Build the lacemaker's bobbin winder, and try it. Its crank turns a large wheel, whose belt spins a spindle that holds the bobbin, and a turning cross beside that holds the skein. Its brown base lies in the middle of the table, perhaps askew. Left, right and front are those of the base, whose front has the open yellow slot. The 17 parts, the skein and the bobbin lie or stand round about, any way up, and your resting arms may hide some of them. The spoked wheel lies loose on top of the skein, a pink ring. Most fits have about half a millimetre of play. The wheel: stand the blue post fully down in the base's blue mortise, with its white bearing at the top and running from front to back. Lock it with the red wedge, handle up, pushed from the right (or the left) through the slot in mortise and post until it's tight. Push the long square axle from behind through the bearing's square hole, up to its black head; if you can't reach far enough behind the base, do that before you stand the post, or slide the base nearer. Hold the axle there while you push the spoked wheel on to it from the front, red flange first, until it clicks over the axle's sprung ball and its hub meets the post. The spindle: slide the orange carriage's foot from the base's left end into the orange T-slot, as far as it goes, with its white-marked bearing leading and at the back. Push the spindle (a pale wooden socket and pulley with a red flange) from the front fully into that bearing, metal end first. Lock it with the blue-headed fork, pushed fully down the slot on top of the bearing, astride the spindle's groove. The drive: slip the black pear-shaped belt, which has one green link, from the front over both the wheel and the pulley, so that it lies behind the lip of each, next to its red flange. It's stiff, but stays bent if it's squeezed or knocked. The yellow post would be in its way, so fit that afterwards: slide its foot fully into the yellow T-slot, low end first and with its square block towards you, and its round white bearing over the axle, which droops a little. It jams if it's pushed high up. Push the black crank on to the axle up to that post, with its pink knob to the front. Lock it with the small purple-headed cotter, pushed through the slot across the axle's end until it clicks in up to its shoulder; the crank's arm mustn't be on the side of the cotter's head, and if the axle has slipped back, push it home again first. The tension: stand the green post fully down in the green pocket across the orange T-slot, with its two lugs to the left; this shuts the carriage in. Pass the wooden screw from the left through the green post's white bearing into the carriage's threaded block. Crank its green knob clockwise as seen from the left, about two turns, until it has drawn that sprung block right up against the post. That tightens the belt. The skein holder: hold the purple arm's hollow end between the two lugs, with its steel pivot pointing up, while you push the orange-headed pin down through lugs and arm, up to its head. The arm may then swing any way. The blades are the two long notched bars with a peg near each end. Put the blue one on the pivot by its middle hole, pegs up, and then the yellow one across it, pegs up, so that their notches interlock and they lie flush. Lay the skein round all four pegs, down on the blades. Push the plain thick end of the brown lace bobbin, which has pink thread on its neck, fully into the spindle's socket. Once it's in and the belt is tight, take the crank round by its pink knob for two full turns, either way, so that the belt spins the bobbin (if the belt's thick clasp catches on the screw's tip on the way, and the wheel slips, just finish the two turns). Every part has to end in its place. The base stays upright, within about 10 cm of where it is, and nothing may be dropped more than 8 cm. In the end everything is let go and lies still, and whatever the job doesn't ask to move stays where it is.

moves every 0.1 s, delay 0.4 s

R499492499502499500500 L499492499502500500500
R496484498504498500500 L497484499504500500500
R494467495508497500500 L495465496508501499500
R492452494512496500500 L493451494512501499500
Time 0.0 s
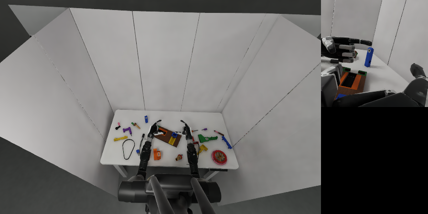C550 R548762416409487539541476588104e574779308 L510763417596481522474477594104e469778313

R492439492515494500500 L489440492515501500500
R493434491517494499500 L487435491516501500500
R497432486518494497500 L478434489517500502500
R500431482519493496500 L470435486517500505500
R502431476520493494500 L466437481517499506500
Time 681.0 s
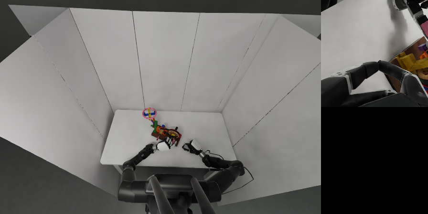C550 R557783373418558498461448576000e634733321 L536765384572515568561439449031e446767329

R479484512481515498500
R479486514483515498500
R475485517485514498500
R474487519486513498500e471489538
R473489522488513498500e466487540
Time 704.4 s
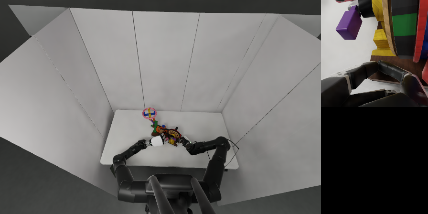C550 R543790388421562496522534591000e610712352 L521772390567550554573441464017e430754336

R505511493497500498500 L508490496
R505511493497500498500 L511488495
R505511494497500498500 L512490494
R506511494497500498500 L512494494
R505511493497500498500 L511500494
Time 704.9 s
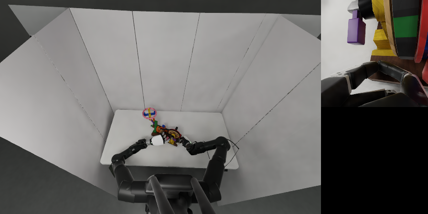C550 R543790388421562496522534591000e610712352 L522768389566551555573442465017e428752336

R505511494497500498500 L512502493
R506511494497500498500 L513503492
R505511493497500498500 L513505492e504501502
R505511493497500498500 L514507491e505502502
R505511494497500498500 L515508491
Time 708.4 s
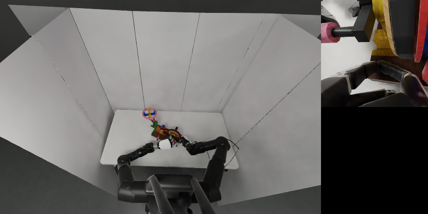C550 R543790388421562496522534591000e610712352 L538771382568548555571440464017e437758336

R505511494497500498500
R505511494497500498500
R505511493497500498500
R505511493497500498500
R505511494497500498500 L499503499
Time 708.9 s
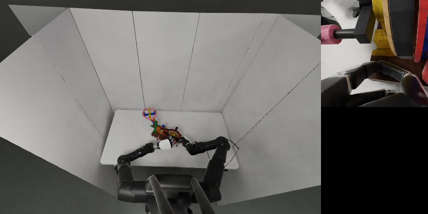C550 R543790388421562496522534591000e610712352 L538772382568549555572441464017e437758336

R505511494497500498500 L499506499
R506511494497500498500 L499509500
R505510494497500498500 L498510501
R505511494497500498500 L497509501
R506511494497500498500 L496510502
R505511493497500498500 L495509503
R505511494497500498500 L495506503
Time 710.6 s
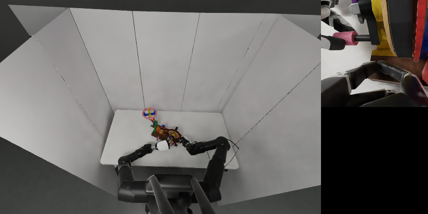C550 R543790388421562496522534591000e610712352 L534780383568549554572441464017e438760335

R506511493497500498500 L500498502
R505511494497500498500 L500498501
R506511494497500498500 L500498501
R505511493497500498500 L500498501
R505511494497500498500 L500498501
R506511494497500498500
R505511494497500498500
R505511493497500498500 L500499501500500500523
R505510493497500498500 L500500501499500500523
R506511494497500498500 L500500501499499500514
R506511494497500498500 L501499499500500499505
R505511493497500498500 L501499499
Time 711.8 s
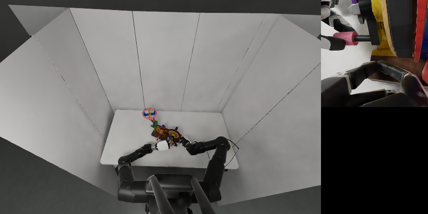C550 R543790388421562496522534591000e610712352 L534780383568549554572441464018e438760335

R505511494497500498500 L502499499
R505511494497500498500 L502499499
R505511493497500498500
R505511493497500498500
R505511493497500498500
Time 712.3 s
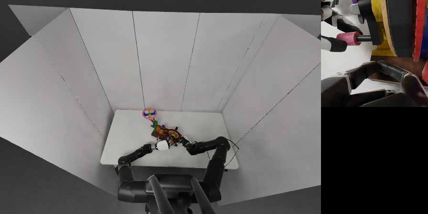C550 R543790388421562496522534591000e610712352 L533781384567550555573441464030e438760335

R505511494497500498500
R505511493497500498500
R506511493497500498500
R505510494497500498500
R505511494497500498500
R506511493497500498500
R505511494497500498500
R505511494497500498500
R505511493497500498500
R505511494497500498500 L497496500
R505511494497500498500 L495493500
R505511493497500498500 L490486499
R505511494497500498500 L484482500
R506511494497500498500 L473478503500496501500
R505511494497500498500 L464478508500493501500
R505511494497500498500 L449479517499487500500
R505511493497500498500 L439482523498483499500
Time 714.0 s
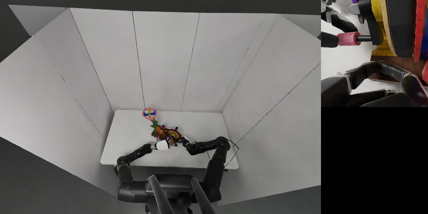C550 R543790388421562496522534591000e610712352 L532777383568549554572440464030e435759334

R505511493497500498500 L431485527497480499500
R505511494497500498500 L429486528497479499500
R505511494497500498500 L428486529497478500500
R505511493497500498500 L428485528497478500500
R506511493497500498500 L429484528498479499500e479492478
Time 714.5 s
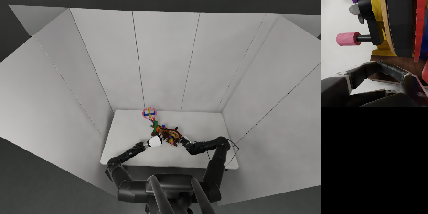C550 R543790388421562496522534591000e610712352 L513766391559549564575438479030e421753329

R506511494497500498500 L429484528498479499500e483493481
R505511494497500498500 L429485529497478498500
R505511494497500498500 L430484529497479499500
R505511493497500498500 L430482529497479499500
R505511493497500498500 L430481529497479500500
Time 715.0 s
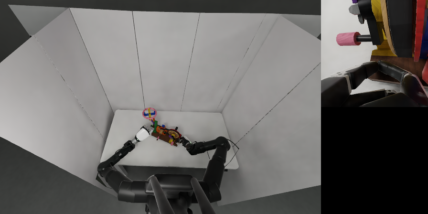C550 R543790388421562496522534591000e610712352 L481758407535551579575435509030e408748320

R505511494497500498500 L435482527498480500500e497496499
R506511494497500498500 L440480526499481499500e501499502
R505511494497500498500 L457486518499487498500
R505511494497500498500 L475493512499492499500
R505511493497500498500 L489496507499496500500
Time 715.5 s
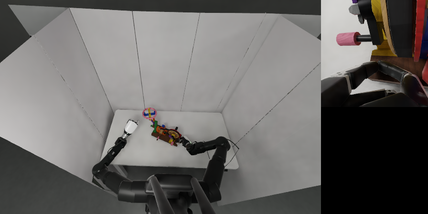C550 R543790388421562496522534591000e610712352 L449751422508556583564434539030e403744317

R505511493497500498500 L496496503
R505511494497500498500 L499497502
R505511494497500498500 L499498501
R505511493497500498500 L499498501
R506511494497500498500 L498498501
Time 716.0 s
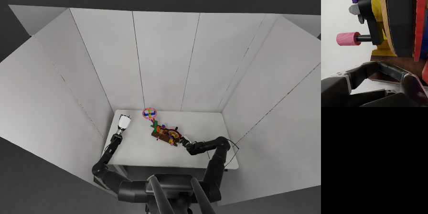C550 R543790388421562496522534591000e610712352 L434747429494557582557434550030e403743317

R505511494497500498500 L499498501
R505511493497500498500
R505511493497500498500
R505511494497500498500
R505511494497500498500
R505511493497500498500
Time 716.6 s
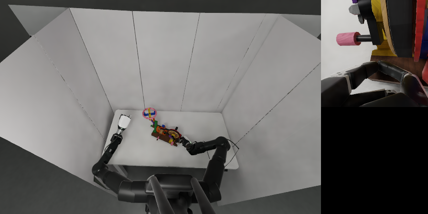C550 R543790388421562496522534591000e611711352 L433746429494557582556434550030e403743318

R505511493497500498500
R506506495498500498500
R506502497
R507493499499501499500
R507484502501500499500
R519474507506501500500e512474495
R531468512509503499500e521470489
R547465513511504498500
R556463514513504499500
R564464514513506500500
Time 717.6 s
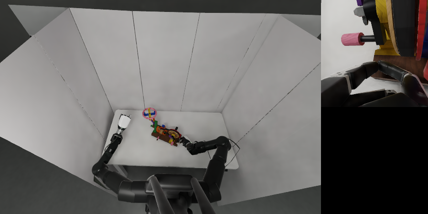C550 R544787387421562496522534591000e613708351 L433746429494557582556434550030e403743318

R566465514512507500500
R567465514512508499500
R568464516513508499500
R568464516514507499500e532488453
R568464516514508499500e528491454
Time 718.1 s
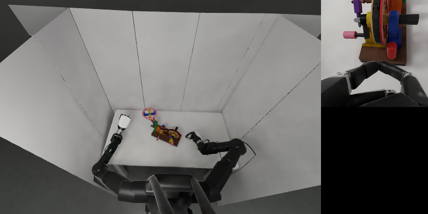C550 R566769393422562513527514595000e627696339 L433746429494557582556434550030e403743318

R564467513512508500500
R558471511511506499500
R543480508508505499500
R530488505505504499500
R515496501
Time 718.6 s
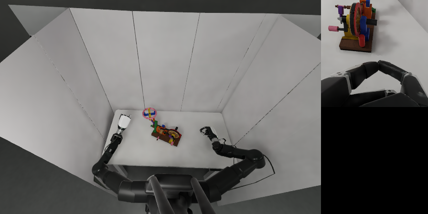C550 R595752399425557534536492593000e641689320 L433746429494557582556434550030e403743318

R506500500
R501501499
hold
hold
hold
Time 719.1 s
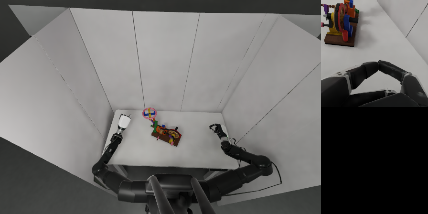C550 R610744402428553545542481589000e644687311 L433746429494557582556434550030e403743318

hold
hold
hold
hold
hold
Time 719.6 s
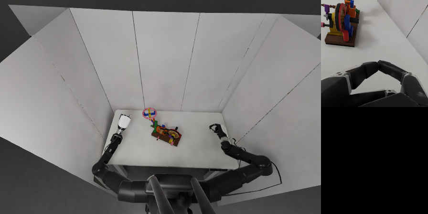C550 R610744402428554544541481589000e644687311 L433746429494557582556434550030e403743318

hold
hold
hold
hold
hold
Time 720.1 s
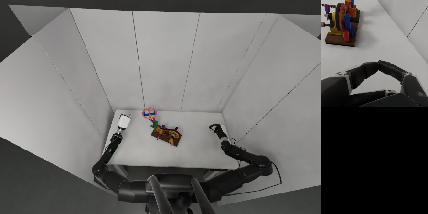C550 R610744402428554544541482589000e644687311 L433746429494557582556434550030e403743318

hold
hold
hold
hold
hold
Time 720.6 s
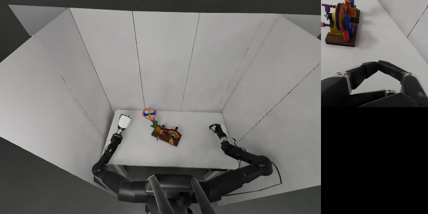C550 R610744402428554544541482589000e644687311 L433746429494557582556434550030e403743318

done
